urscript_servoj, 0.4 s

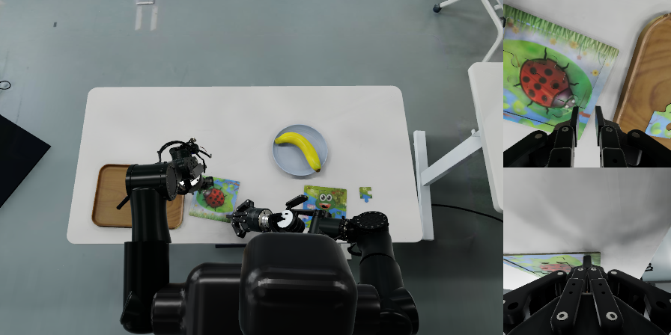R joints 46 0 -7 71 57 -12 5, 278 109 18, 18 71 -68, -97 24 0, 0. L joints -96 5 68 -68 -14 -29 13, 357 227 51, 0 1 -100, -20 98 0, 21. Camera 20 29 1296, 32 1 -95, 3 -100 0
servoj([0.7963, 0.0074, -0.1142, 1.2377, 0.9964, -0.2126, 0.0848]) # right
rq_move(255) # right
servoj([-1.6805, 0.0801, 1.1917, -1.1824, -0.2489, -0.4990, 0.2239]) # left
rq_move(196) # left

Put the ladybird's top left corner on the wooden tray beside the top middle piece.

servoj([0.7925, 0.0020, -0.1201, 1.2358, 0.9997, -0.2251, 0.0885]) # right
servoj([-1.6255, 0.0425, 1.1525, -1.1319, -0.0042, -0.5340, 0.1342]) # left
rq_move(197) # left
